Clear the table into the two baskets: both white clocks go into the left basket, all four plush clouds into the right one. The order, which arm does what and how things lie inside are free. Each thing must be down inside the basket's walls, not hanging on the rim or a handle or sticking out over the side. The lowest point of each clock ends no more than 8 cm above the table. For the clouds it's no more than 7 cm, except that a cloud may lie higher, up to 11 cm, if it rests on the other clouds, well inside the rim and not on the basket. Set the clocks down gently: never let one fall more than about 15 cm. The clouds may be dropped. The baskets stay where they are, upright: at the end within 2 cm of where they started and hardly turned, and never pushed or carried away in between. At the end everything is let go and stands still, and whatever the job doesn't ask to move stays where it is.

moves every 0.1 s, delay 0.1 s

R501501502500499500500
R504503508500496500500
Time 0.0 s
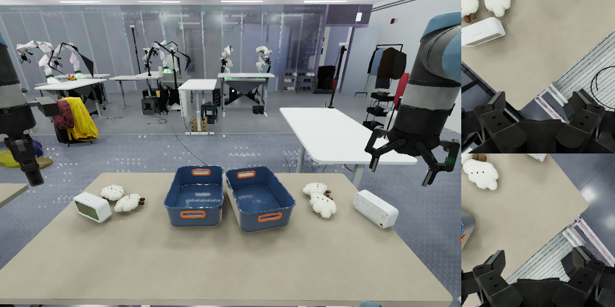C526 R591564351501600499575498434085 L388564353498600499572501431085

R510507517500491500500
R516513528500486500500
R523519539500480500500
R530527549500475501500
R536534557500470501500
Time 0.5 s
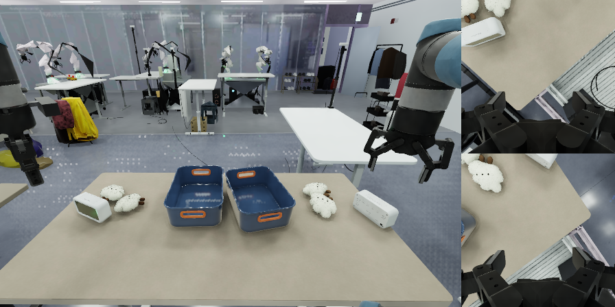C526 R595568358501600499583499445085 L388564353498600499572501431085

R541541563500466501500
R545548566500463501500
R548555567500461501500
R549561566500460501500
R549566563500460501500
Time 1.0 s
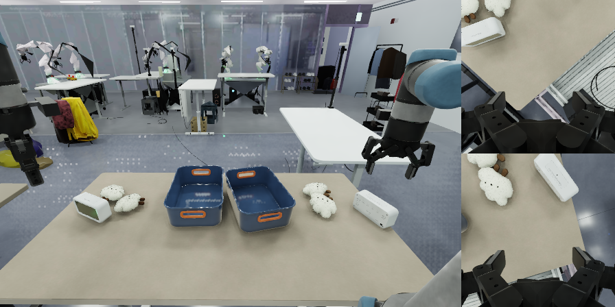C526 R608581377500600499598499479085 L388564353498600499572501431085

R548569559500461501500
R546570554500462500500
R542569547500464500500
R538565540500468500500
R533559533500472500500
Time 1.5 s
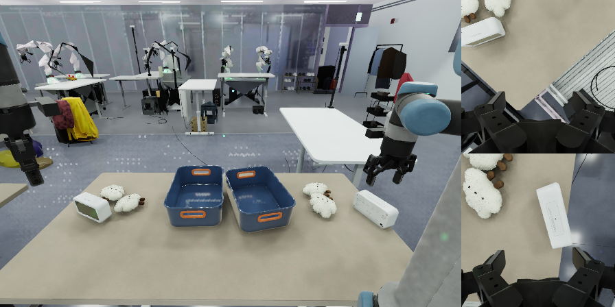C526 R622601394500600500598500519085 L388564353498600499572501431085

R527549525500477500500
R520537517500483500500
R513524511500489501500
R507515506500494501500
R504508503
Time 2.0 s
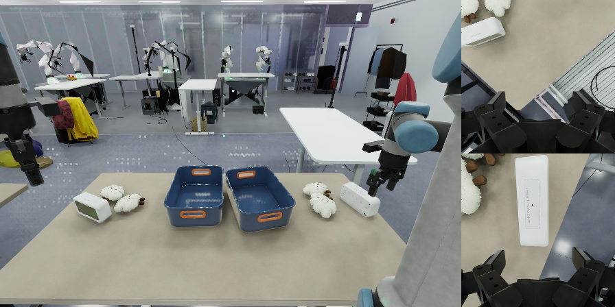C526 R629613400500600500593500538085 L388564353498600499572501431085

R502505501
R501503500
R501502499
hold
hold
